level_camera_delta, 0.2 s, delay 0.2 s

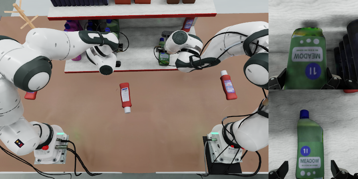R 216 938 639, 2 92 39, 100 1 -8, 88. L -151 912 703, -2 49 87, -100 -2 -1, 78. Camera 1044, 0 93 36, 100 0 0

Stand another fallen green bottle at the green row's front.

R500500500500500500499 L500494526503499498461
